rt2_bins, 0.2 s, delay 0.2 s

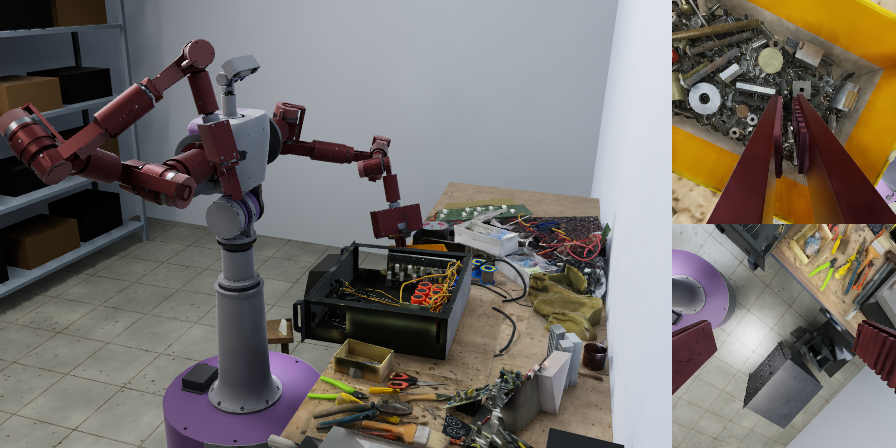R 262 -470 413, 26 -1 -97, 64 -75 18, 92. L 496 182 32, 26 -22 -94, -66 -75 -1, 6. Camera 946 -1676 835, -32 88 -34, 94 34 0

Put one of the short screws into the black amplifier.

0 128 128 128 128 128 128 2 126 130 128 129 129 127 238
